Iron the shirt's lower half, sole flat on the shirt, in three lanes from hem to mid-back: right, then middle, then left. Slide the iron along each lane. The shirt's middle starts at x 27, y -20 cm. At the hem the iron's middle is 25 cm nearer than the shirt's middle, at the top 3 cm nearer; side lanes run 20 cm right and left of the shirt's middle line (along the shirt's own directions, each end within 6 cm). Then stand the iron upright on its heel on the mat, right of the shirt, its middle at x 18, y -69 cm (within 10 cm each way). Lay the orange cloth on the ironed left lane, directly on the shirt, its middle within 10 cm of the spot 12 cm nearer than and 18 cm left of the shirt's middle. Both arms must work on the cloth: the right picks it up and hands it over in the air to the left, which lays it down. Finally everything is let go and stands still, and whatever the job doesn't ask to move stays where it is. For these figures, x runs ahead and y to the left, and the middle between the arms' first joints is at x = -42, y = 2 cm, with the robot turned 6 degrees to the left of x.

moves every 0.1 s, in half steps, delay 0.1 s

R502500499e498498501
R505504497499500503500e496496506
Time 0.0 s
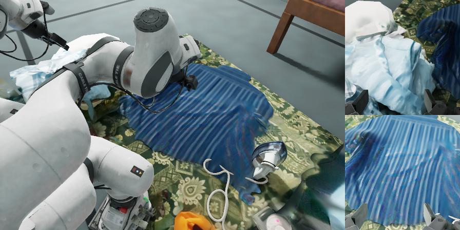C551 R508622381518588543592501460089e436573249 L378619440519587546591502459089e335575294

R511508495499498503500e493490512
R519512493498496505500e488482521
R524514491499496507500e485478529
R532516489500494509500e484472536
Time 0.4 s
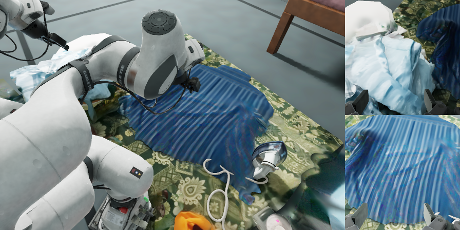C551 R511624380513589543592504461089e434570253 L378619440519587546591502459089e335575294

R535518485500494509500e486470540
R541518483503494510500e487468546
R544520481503494512500e488466550
R550520476505496511500e491466555
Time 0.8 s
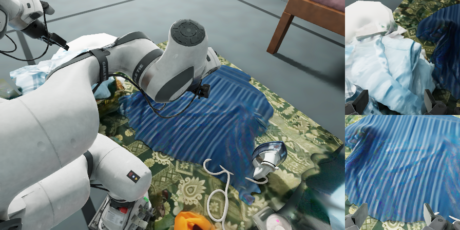C551 R518628377506590544593511465089e431565260 L378619440519587546591502459089e335575294

R555520471509496509500e495466558
R558518468512496507500e496468557
R564520463514498506500e504468560
R567520459515500504500e512466561
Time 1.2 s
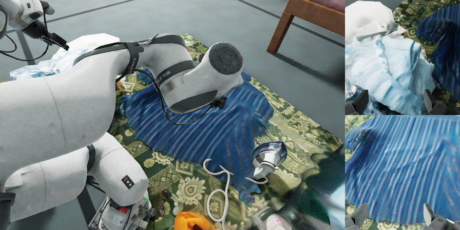C551 R530632370500586550593519468089e430558271 L378619440519587546591502459089e335575294

R571518453518500500500e518468560
R572518448519502498500e521472557
R573518440518506496500e528472553
R575520435519508493500e533476551
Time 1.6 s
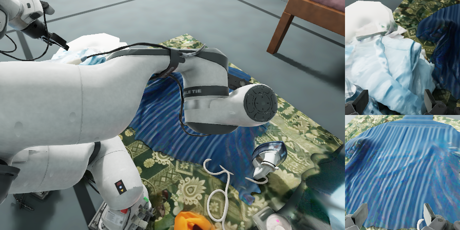C551 R545636359502579561592523468089e434552283 L378619440519587546591502459089e335575294

R574518427519508489500e535478545
R571520422518510487500e539480539
R567518417515512486500e541484534
R563518414512512483500e540486527
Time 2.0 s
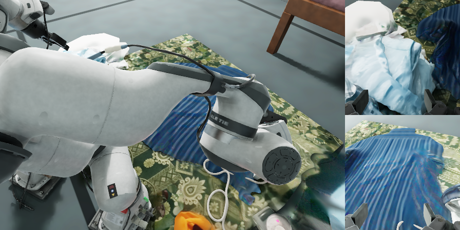C551 R561640342513570570591519463089e441548292 L378619440519587546591502459089e335575294

R556520413509512482500e540490523
R550520414507514483500e539492517
R542518416507514483500e536494514
R534516419506514484500e533496509
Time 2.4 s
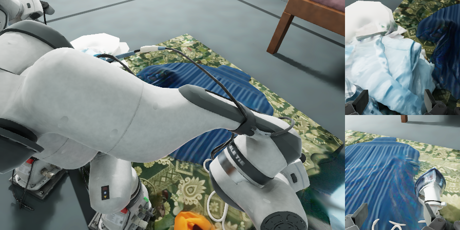C551 R574645321532562572588509453089e450546296 L378619440519587546591502459089e335575294

R530516428502512486500e530496508
R523514438500510487500e527498505
R519510451500508491500e521498503
R511508464499506494500e516500501
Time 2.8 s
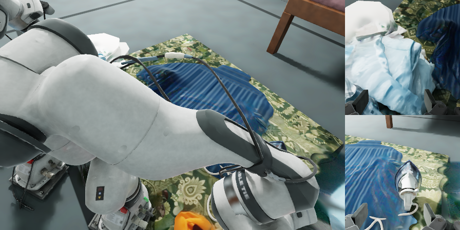C551 R578648307543558569584502446089e455545297 L378619440519587546591502459089e335575294

R507504481e509500500
R502502495e504500500
hold
hold
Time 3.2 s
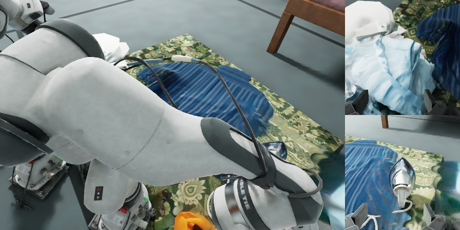C551 R579648304545558568584500445089e456545297 L378619440519587546591502459089e335575294

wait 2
R504514505503500496479
R510526511506500495479
R513544518510502493482
R517548521512502492492
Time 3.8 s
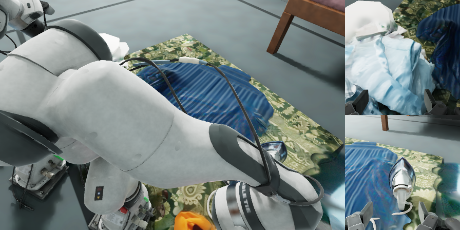C551 R580652306546555570584500445072e461545297 L378619440519587546591502459089e335575294

R517550521514500491500
R517552521514500491500
R521552521513502489500
R520554524513502489500
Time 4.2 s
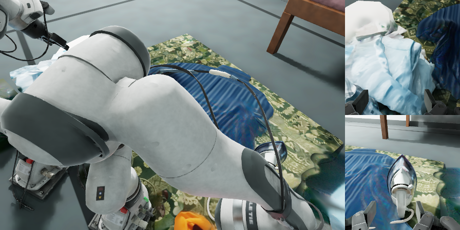C551 R583663310550545575583500445067e476547298 L378619440519587546591502459089e335575294

R518554523515500490500
R518552520515500490500
R518552520513502489500
R517546521511502490500
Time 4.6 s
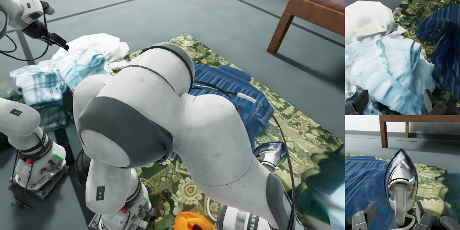C551 R587674315553533578583500444067e494553299 L378619440519587546591502459089e335575294

R511530515506500495500
R511524508507500497500
R509520509507500497500
R506526513506500495500
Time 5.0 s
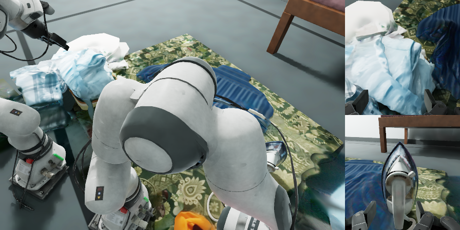C551 R589681318554526580583500444067e504559299 L378619440519587546591502459089e335575294

R507522510
R506508504504500498500
R504506503
R504510503504500498500
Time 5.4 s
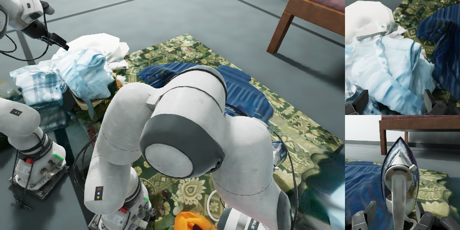C551 R590685320555523581583500444067e510563299 L378619440519587546591502459089e335575294

R503514507504500498500
R504514509504500498500e523518511
R504512505504502498500e522518514
R502506504
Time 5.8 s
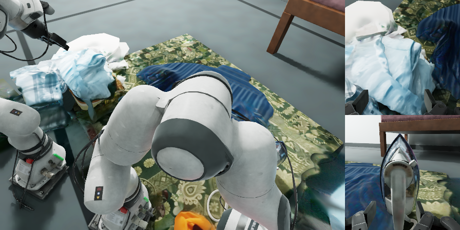C551 R591687321555520581583500444067e513566300 L378619440519587546591502459089e335575294

hold
hold
hold
hold
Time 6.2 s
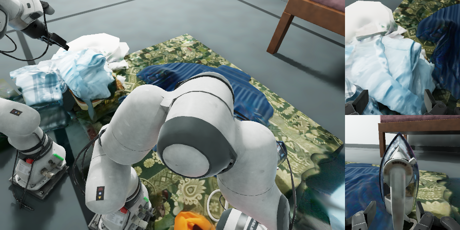C551 R591688321556519581582500443067e515567301 L378619440519587546591502459089e335575294

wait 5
R508502512
R518504523
R529508537
R532512538
R520512524
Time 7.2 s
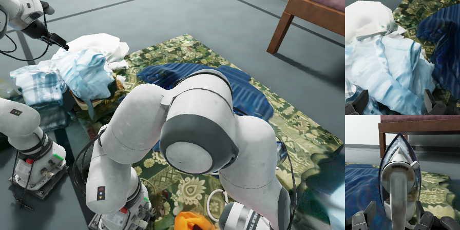C551 R595688326555519581582500443067e515567303 L378619440519587546591502459089e335575294

R517508516
R519506516e510510526
R519506522e513512532
R513508518
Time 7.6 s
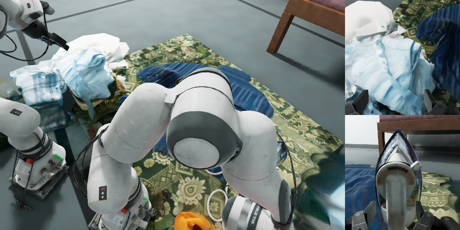C551 R598690331556519581582500443067e517568306 L378619440519587546591502459089e335575294

R511504508
R511504504
R512506512
R510508511e509512524
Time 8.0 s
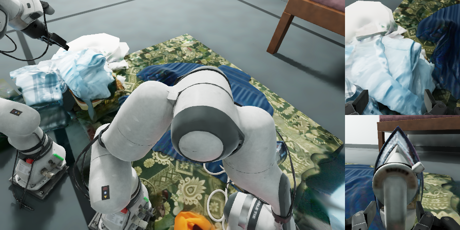C551 R600690334556519581582500443067e518570310 L378619440519587546591502459089e335575294

R510506506500500500460e508510527
R509504509499500498460
R507504505500500500460
R504502498500502500460
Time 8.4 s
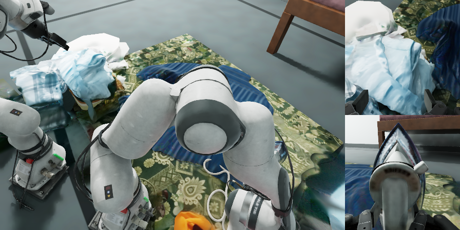C551 R601691335555519581582500443043e519571313 L378619440519587546591502459089e335575294

R502502499500500500460
R502502499500500500467
R500502500500500500472
R500502500500500500471
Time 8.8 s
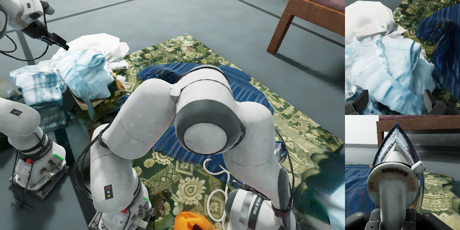C551 R602691335556519581582500443029e519571313 L378619440519587546591502459089e335575294

R500502500500500500471
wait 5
R503496505
R507488510
R513476518
R517464525
R517454525496500502490e464468522
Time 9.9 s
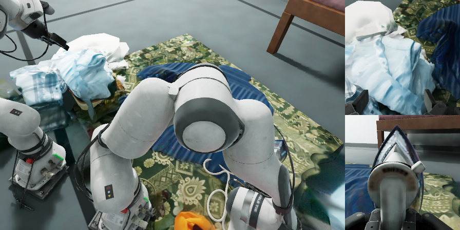C551 R603689338555521581582500443028e516569314 L378619440519587546591502459089e335575294

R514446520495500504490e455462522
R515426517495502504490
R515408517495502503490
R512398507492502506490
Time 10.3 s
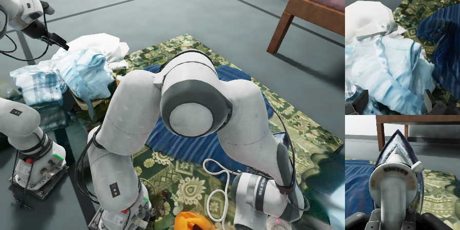C551 R605682341554531578582500443028e507562317 L378619440519587546591502459089e335575294

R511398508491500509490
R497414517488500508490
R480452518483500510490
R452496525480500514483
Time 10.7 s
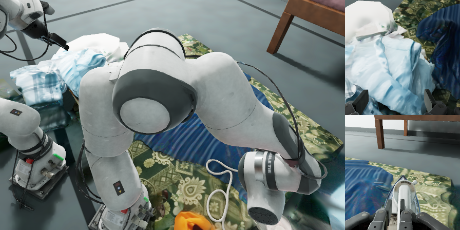C551 R605667344551543574582499443008e492552313 L378619440519587546591502459089e335575294

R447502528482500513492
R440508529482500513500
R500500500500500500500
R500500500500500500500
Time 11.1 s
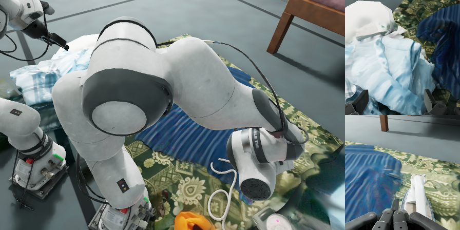C551 R596668350547554570583499444000e484548311 L378619440519587546591502459089e335575294

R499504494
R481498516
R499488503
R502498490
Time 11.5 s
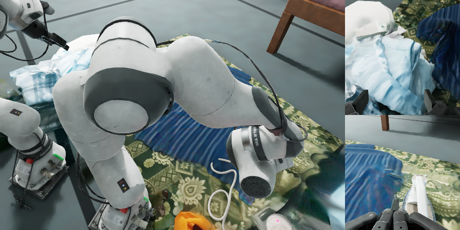C551 R596669350547555569583499444000e484549311 L378619440519587546591502459089e335575294

hold
hold
hold
hold
R509502505494500505540
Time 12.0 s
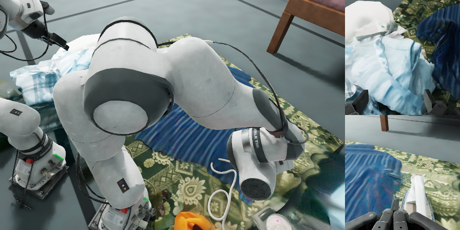C551 R596669349547554570583499444000e484549311 L378619440519587546591502459089e335575294

R520506508485500511540
R533510518475500517540
R539516521472502520540
R542516522470502521537
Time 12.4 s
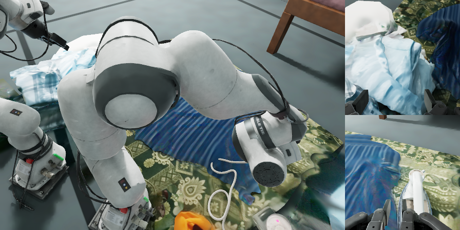C551 R601670351542566562583500444028e486550315 L378619440519587546591502459089e335575294

R541516520468502522528
R543516519469502524517
R543516519469502524508
R543516515469502524500
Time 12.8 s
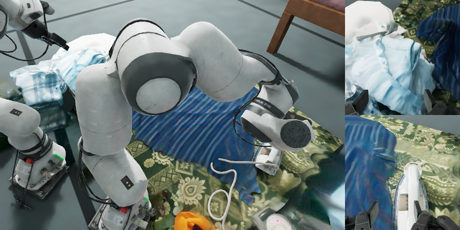C551 R610674357530586542582500443060e493555325 L378619440519587546591502459089e335575294

R541512516468500522500
R542512518468500522500
R539512517470502521500
R527508509481502516500
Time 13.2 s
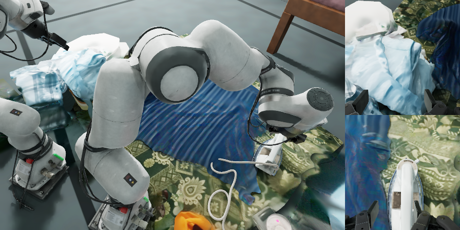C551 R618676360517595524582500442060e499561334 L378619440519587546591502459089e335575294

R521504508485502511500
R519504502485500511500
R521506508485500510500
R518506509488500508500
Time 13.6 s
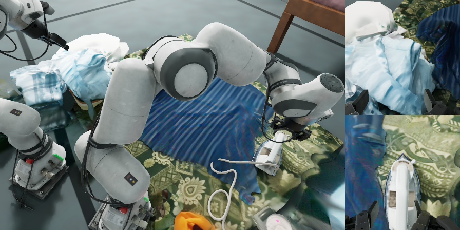C551 R622678362509599513581500442060e505568341 L378619440519587546591502459089e335575294

R510502502492500506500
R510500502494502505500
R511502504492502506500
R512506506490500507500
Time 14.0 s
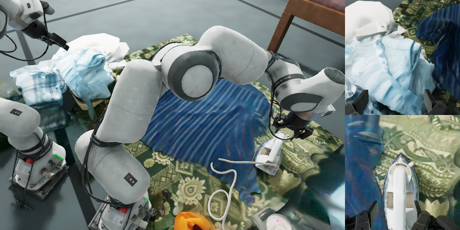C551 R625679363504600506581500441060e509574344 L378619440519587546591502459089e335575294

R513504505490500507500
R509502500495500504500
R504500498
hold
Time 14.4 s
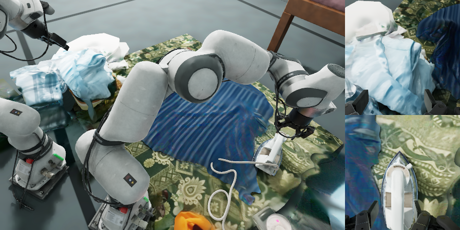C551 R626679364501600502581500441060e511578346 L378619440519587546591502459089e335575294

hold
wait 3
R496508497
R494518492
R492530488498498501500
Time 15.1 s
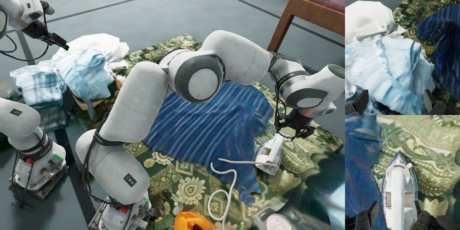C551 R626681363500600502581501441060e512578346 L378619440519587546591502459089e335575294

R491534486
R496536491
R497536493
R499536498
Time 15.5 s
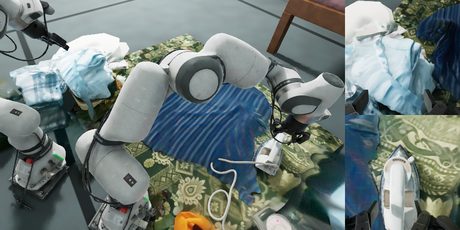C551 R624687361500600501582501442060e512579346 L378619440519587546591502459089e335575294

R502536499
R504536498
R504532498
R503520501
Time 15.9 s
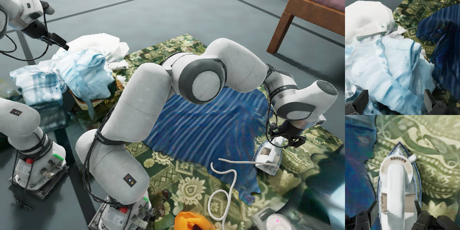C551 R624694361500600501582501442060e513582348 L378619440519587546591502459089e335575294

R501516502
R502516499
R502520499
R502518499
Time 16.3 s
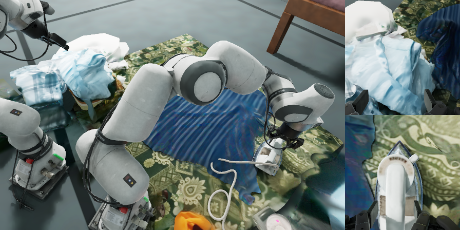C551 R624698361500600501582501442060e514583348 L378619440519587546591502459089e335575294

R503514501
R502514499
R502516499
R503510501
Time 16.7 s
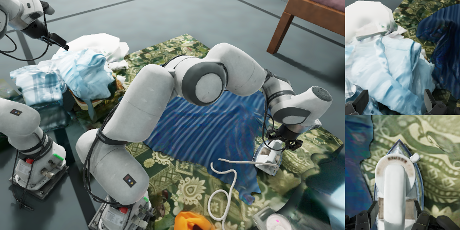C551 R624701361500600501582501442060e515585349 L378619440519587546591502459089e335575294

R503504501
hold
hold
hold
R502502499499500498460
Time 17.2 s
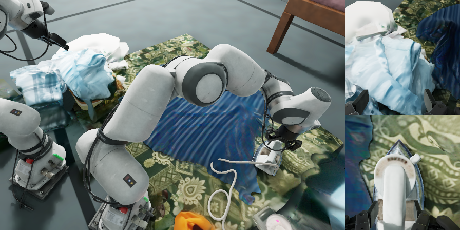C551 R624701361500600501582501442060e515585349 L378619440519587546591502459089e335575294

R502502499499500498460
R499502498500500500460
R500500500500500500460
R500498500500500500464
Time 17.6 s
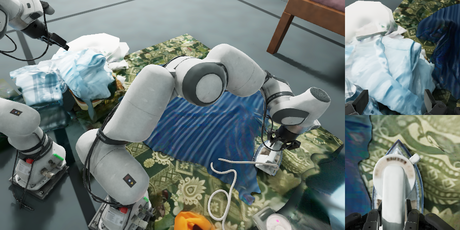C551 R624701361501600501582500442032e515585349 L378619440519587546591502459089e335575294

R500498500500500500473
R500500500500500500473
R500500500500500500473
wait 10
R499492498504500498490
R499484498505500496490
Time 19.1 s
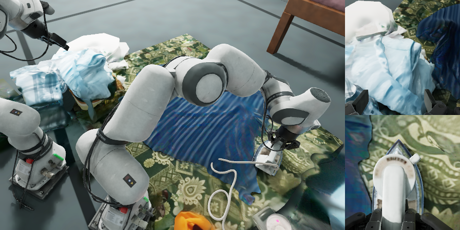C551 R624701361501600501582500442027e515585349 L378619440519587546591502459089e335575294

R498476496508500494490
R498468496510500493490
R499468498508500494490
R502468499506498495490
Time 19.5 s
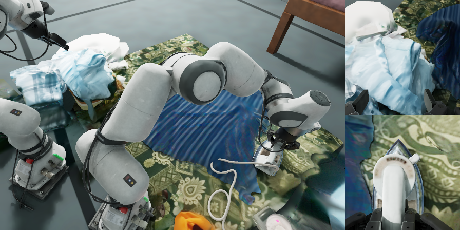C551 R623699360504600507581500442027e513581348 L378619440519587546591502459089e335575294

R504472503506498495490
R503472501506500495490
R501464497512500492490
R498460496515500489490
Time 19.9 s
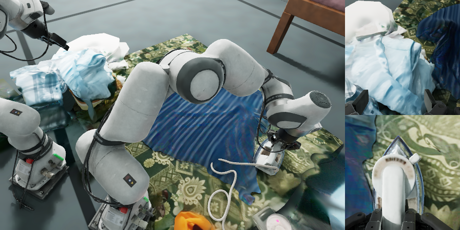C551 R623697359507599510582500443027e511577345 L378619440519587546591502459089e335575294

R496450495518500487490
R492446497518500487490
R487436506520500486490
R483426510518500487490
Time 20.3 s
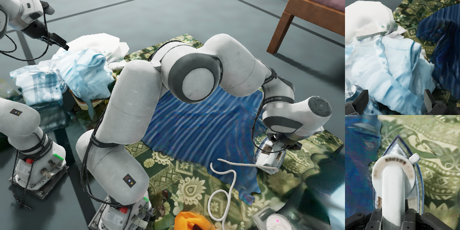C551 R620691358514597520582501442027e507570341 L378619440519587546591502459089e335575294

R469432515513500489490
R462440518511500490490
R451464517505500493490
R444474518505498496490
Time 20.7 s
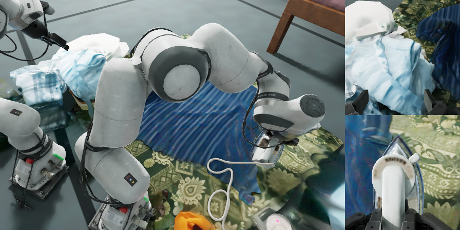C551 R613681360519594528582500443027e498561334 L378619440519587546591502459089e335575294

R440480518
R442478519
R442476517
R442478517
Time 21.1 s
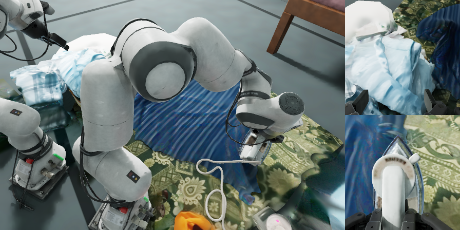C551 R599681363519594528582501443027e490555330 L378619440519587546591502459089e335575294

R441478520503498496490
R442478519
R443478521
R442478519
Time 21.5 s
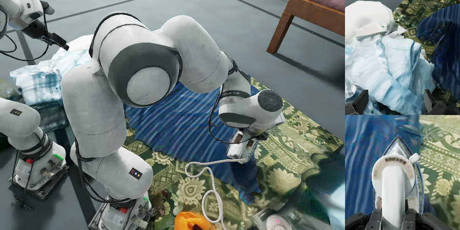C551 R583681366518594528583501444027e482550322 L378619440519587546591502459089e335575294

R443478521503498496490
R443478521
R445478520
R444480522504498494490
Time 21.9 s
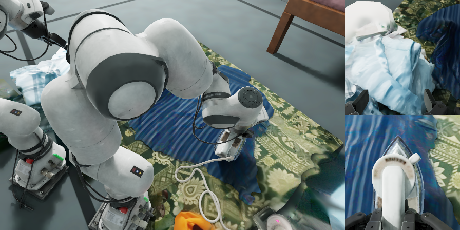C551 R570681368517594528584501445027e476547314 L378619440519587546591502459089e335575294

R441480524505498496490
R442480523
R448480521503500496490
R451484519
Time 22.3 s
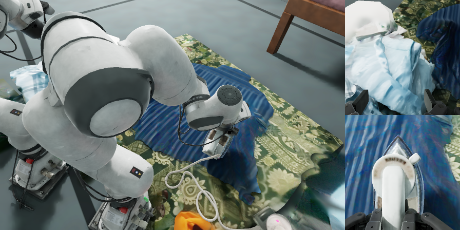C551 R554681371517594529584501446027e471545307 L378619440519587546591502459089e335575294

R469500515500500496490
R485514510499498498490
R502530504496500500490
R507536505496500500490
